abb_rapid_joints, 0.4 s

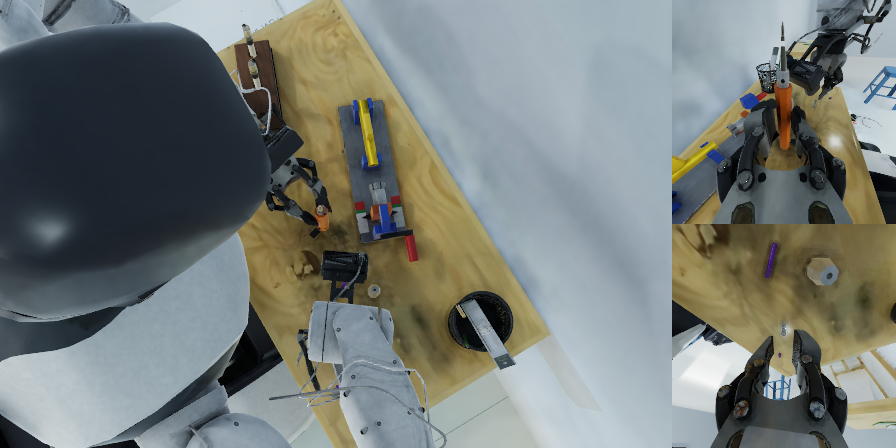R joints -30 -34 -14 -125 -38 26 67, 190 -176 48, 2 2 -100, 82 -57 0, 25. L joints 67 -48 -13 -86 71 -11 42, 244 2 120, 26 -97 0, -97 -26 -1, 18. Camera 155 -197 1359, 8 14 -99, 86 -51 0
T_ROB_R: MoveAbsJ [-30.3,-34.1,-13.6,-125.0,-38.2,26.1,67.2], vmax, fine, tool0;
T_ROB_R: g_MoveTo 25.2;
T_ROB_L: MoveAbsJ [66.9,-48.4,-12.7,-85.6,70.8,-10.9,41.6], vmax, fine, tool0;
T_ROB_L: g_MoveTo 17.9;

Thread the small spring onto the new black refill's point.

T_ROB_R: MoveAbsJ [-30.0,-35.2,-13.7,-124.0,-37.7,26.1,68.5], vmax, fine, tool0;
T_ROB_R: g_MoveTo 25.8;
T_ROB_L: g_MoveTo 0.0;
